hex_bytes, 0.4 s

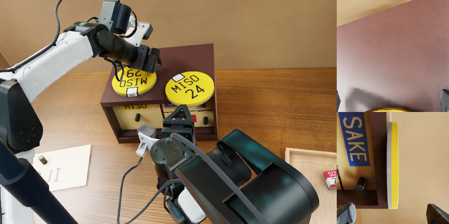R -45 509 479, 18 0 98, 1 -100 0, 59. L -150 495 705, 30 76 57, 89 0 -46, 87. Camera 700, -12 71 70, 99 16 0

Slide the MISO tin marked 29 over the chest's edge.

8008008008008008006497FE7FC7FE800800800127
